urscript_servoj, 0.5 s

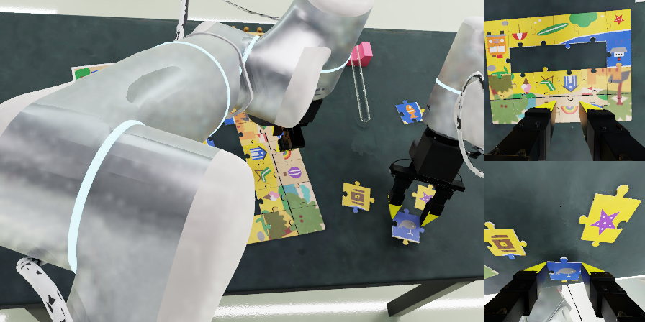R joints 32 -39 -27 108 -10 16 41, 480 -268 33, -47 13 -87, -27 -96 1, 52. L joints -40 -74 38 76 5 37 -122, 630 -22 64, -1 0 -100, 99 11 -1, 30. Camera 145 206 850, 48 -16 -86, -7 -99 15
servoj([0.5591, -0.6804, -0.4629, 1.8883, -0.1747, 0.2807, 0.7228]) # right
rq_move(98) # right
servoj([-0.6981, -1.2839, 0.6706, 1.3317, 0.0957, 0.6488, -2.1283]) # left
rq_move(164) # left

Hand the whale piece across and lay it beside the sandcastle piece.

servoj([0.6929, -0.5418, -0.5727, 2.0832, -0.0254, 0.7012, 1.3127]) # right
rq_move(116) # right
servoj([-0.8592, -1.2937, 0.5977, 1.4311, 0.0973, 0.6593, -2.2080]) # left
rq_move(45) # left
